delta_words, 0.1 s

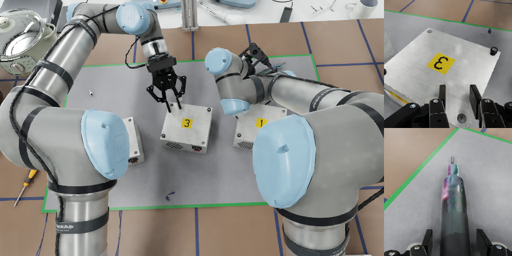R 216 796 558, 55 77 34, 52 0 -85, 56. L -91 719 397, 27 59 -76, -94 0 -33, 32. Camera 815, -4 91 41, 100 4 0

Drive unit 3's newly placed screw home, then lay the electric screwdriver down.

R left 2 up 15 near 1 tipaway 0 close 42 L right 0 close 1
